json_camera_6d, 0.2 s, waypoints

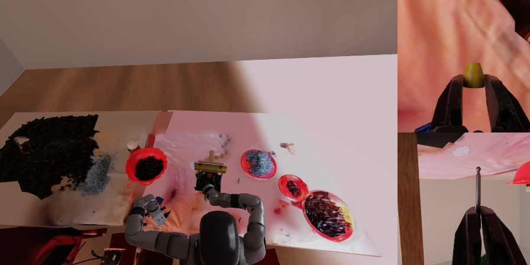R 8 262 1047, -40 -35 85, -91 30 -30, 4. L -215 458 994, 10 77 63, -80 44 -41, 19. Camera 1077, 1 -65 -76
{"right": {"position": [0.008, 0.262, 1.047], "rotation": [0.147, 0.886, 0.440, -0.905, 0.300, -0.301], "gripper": 0.004}, "left": {"position": [-0.215, 0.458, 0.994], "rotation": [0.591, 0.466, -0.659, -0.801, 0.441, -0.406], "gripper": 0.019}}

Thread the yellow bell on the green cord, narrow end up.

{"right": {"position": [0.005, 0.259, 1.031], "rotation": [-0.027, 0.928, 0.372, -0.890, 0.147, -0.431], "gripper": 0.000}, "left": {"position": [-0.215, 0.429, 0.980], "rotation": [0.551, 0.520, -0.653, -0.816, 0.499, -0.291], "gripper": 0.008}}
